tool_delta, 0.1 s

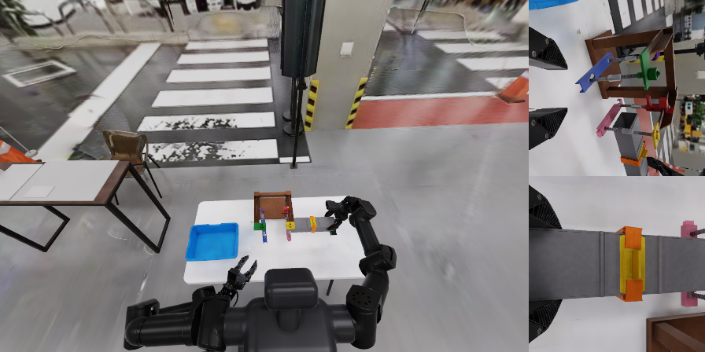R 351 1210 640, -40 92 -1, -2 0 100, 72. L -107 1170 407, 45 34 82, 88 0 -48, 44. Camera 1376, -2 76 65, 100 3 0

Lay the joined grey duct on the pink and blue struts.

R507499504500500500460 L500500500500500500501
